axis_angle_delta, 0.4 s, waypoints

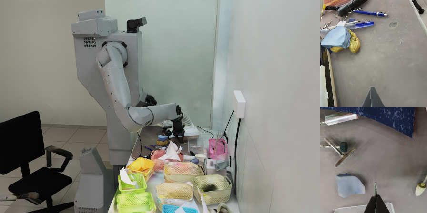R 410 -141 40, 20 -4 -98, 18 98 0, 1. L 200 54 77, 13 -90 -42, -92 5 -38, 0. Camera 461 -1812 883, -10 93 -34, 99 11 0

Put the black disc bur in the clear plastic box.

right position: 4.1 -2.4 5.5; rotation: 0.16 0.99 -0.06 7.3; gripper: 0.0
left position: 0.0 0.0 0.0; rotation: 0.59 -0.32 -0.74 0.1
